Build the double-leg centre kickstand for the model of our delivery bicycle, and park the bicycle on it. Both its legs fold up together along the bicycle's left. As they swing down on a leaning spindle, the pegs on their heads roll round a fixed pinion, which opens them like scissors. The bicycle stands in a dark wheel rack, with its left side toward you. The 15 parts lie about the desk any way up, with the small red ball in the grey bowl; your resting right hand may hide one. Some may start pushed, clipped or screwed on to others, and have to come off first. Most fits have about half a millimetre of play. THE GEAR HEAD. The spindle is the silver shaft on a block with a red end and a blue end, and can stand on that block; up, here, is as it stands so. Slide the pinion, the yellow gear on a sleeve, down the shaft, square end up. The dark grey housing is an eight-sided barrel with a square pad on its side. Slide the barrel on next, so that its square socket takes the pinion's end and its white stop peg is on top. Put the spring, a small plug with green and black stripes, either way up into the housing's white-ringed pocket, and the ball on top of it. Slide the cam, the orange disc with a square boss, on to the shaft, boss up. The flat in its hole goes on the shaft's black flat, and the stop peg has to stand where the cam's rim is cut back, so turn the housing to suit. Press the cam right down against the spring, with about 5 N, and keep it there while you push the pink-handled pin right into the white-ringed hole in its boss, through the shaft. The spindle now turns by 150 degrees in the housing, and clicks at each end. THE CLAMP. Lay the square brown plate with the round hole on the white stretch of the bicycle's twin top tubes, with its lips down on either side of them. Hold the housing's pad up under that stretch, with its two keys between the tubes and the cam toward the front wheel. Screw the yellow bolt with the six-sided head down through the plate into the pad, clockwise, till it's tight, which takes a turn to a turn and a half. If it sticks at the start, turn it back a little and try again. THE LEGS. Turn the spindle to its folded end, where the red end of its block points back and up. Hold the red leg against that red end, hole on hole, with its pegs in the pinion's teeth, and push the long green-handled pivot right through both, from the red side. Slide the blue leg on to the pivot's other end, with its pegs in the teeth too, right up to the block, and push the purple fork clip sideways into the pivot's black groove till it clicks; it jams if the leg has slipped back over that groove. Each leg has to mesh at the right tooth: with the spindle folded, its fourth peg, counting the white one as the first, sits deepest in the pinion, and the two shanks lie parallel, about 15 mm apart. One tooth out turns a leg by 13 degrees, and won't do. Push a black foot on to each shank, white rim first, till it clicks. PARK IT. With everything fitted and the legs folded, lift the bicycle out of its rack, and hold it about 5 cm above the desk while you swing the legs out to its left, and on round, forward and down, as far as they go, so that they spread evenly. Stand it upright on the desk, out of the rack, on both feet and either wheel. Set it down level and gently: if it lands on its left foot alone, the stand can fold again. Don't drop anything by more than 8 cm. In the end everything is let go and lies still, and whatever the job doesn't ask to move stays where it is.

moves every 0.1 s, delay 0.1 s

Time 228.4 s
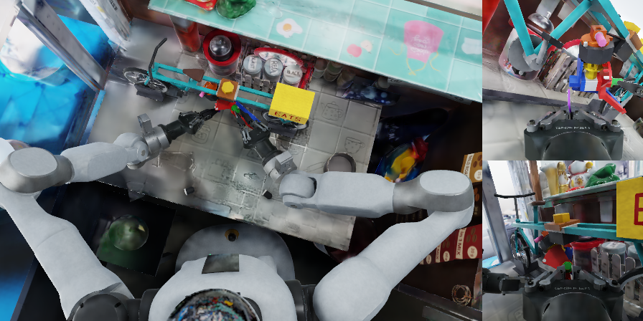C580 R497766339447519583585511552012e614708267 L480788349585516551550444434004e380696276

L499497502
L500497502
L500497503
L500497502
L500498502
L500498501
hold
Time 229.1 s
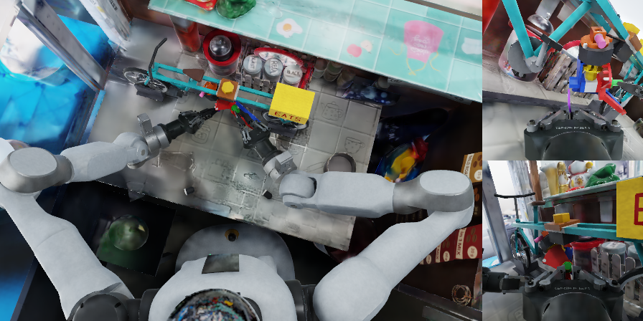C580 R497766339447519583585511552012e614708267 L480788349585516551550444434004e380696276

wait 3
L500499502
L500499504499501500497
L500497505
L501496506
L503496504e507494506
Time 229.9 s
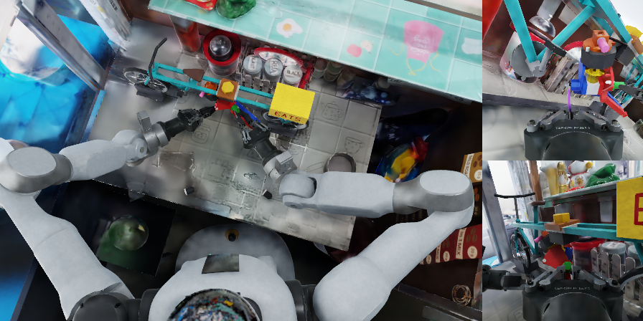C580 R497766339447519583585511552012e614708267 L479787351585517550550444434004e380696276

L504497502e508493507
L503499500
L502500498
L502499498
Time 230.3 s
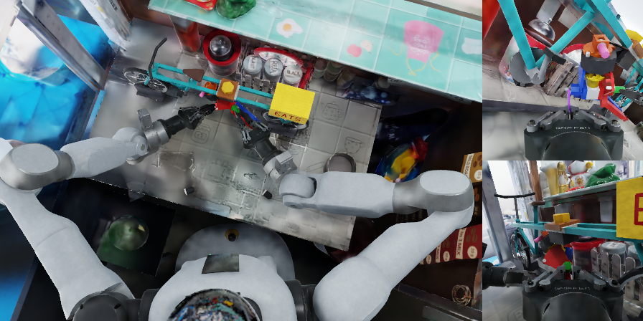C580 R497766339447519583585511552012e614708267 L480785352585516550550444434004e382694278

L503499499
L502499501
L502499501
L503498502e506495505
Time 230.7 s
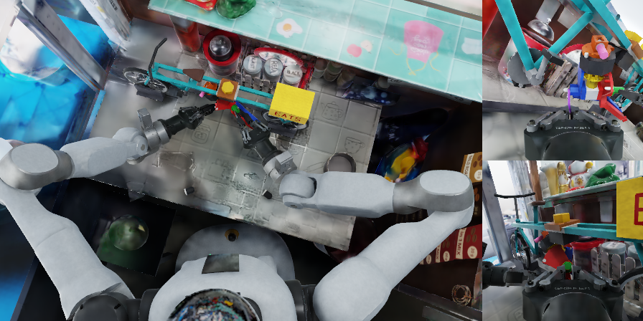C580 R497766339447519583585511552012e614708267 L480785352585517550550444434004e382693278

L503498503e507495506
L503497503
L502498503
L502497503
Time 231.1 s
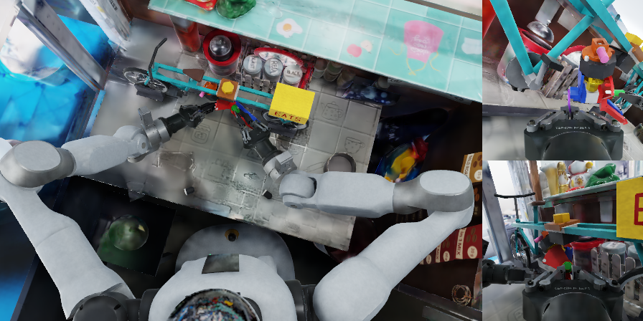C580 R497766339447519583585511552012e614708267 L481784353585517550550444434004e384692279

L503497504
L503496504
L503496504
L502498503
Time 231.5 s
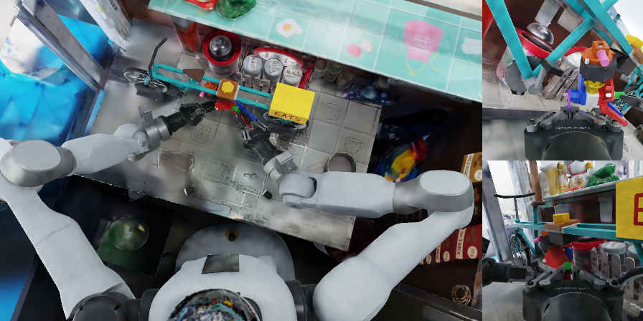C580 R497766339447519583585511552012e614708267 L481783354585517550550444434004e384691279

L501499502
L501499501
L501499501
L501499501
L501499501
L501499501
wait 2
R500500500499500500515 L501499501500500500514
R500500500499500500515 L501499501500500500510
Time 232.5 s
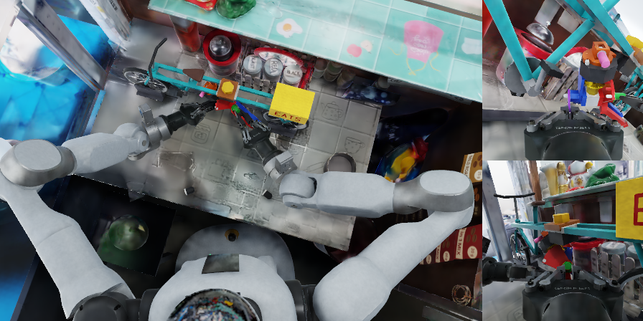C580 R497766339447519583585511551012e614708267 L482783354585517550550444434004e384691279

R500499500500500500512 L500499500500500500507
L499502498
L499502499
hold
